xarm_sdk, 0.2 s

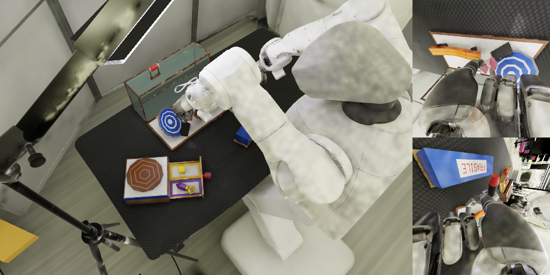R 431 -75 96, -44 57 -69, -78 14 61, 20, tips -38 -84 196, -37 -111 197, -18 -77 99, 1 -78 93, 19 -85 82. L 518 172 96, -6 -13 -99, 68 72 -14, 24, tips -45 82 195, -45 114 197, -21 74 101, -1 77 95, 18 83 84. Camera -48 557 1043, 40 -33 -86, -64 -76 0
right.set_servo_cartesian([431.1, -75.3, 96.1, 138.8, 22.5, -118.9])
right.set_gripper_position(179)
right.move_thumb(-38.0, -83.5, 196.4)
right.move_index(-36.6, -110.8, 197.5)
right.move_middle(-18.4, -76.9, 99.4)
right.move_ring(1.3, -78.3, 93.1)
right.move_little(19.0, -84.8, 81.8)
left.set_servo_cartesian([518.1, 171.7, 96.4, -172.1, 2.6, 137.3])
left.set_gripper_position(209)
left.move_thumb(-45.5, 81.6, 195.2)
left.move_index(-44.6, 113.7, 196.5)
left.move_middle(-20.9, 74.0, 101.2)
left.move_ring(-0.9, 76.6, 94.7)
left.move_little(17.5, 83.0, 83.5)

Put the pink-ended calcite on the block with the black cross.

right.set_servo_cartesian([430.9, -75.5, 96.0, 138.7, 22.5, -118.8])
right.set_gripper_position(0)
right.move_thumb(-38.5, -82.7, 196.8)
right.move_index(-36.5, -110.5, 197.4)
left.set_servo_cartesian([528.4, 167.0, 104.3, -174.1, 1.3, 131.8])
left.set_gripper_position(0)
